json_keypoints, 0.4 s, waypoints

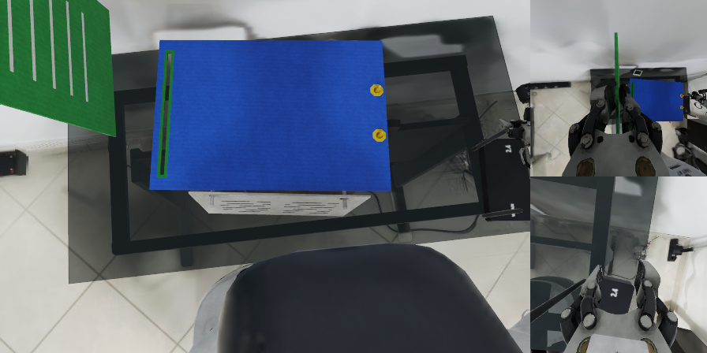R 465 -632 71, 59 4 -80, 14 -99 6, 59. L 555 333 695, 71 -14 -69, -4 -99 16, 4. Camera 185 28 1056, 20 -2 -98, -11 -99 0
{"right": {"points": [393.3, -635.9, 167.1, 459.3, -592.6, 68.6, 470.0, -670.5, 72.9]}, "left": {"points": [469.4, 350.1, 777.5, 554.4, 321.0, 697.0, 555.4, 344.8, 693.1]}}

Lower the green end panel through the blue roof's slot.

{"right": {"points": [393.3, -636.0, 167.1, 459.2, -592.0, 68.6, 470.0, -671.1, 72.9]}, "left": {"points": [441.5, 246.0, 821.3, 518.4, 220.1, 732.4, 521.3, 239.9, 731.4]}}
